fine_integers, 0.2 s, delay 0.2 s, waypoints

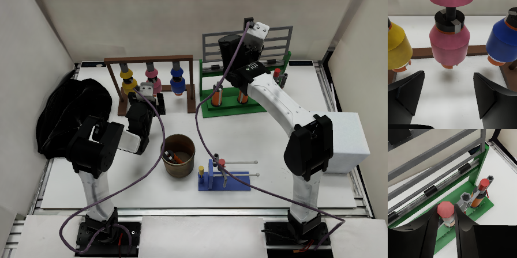R 514 -171 279, 83 -48 -29, -51 -86 -2, 20. L 487 193 105, 99 -7 -8, -7 -100 1, 73. Camera -178 14 954, 52 1 -85, 0 -100 -2
51412,-17108,27933,22229,-6233,16519,2004,48722,19338,10538,22730,-641,20917,7325

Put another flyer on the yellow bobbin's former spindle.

52457,-17895,27736,21125,-7425,16255,0,48740,19356,10596,22741,-638,20896,7340
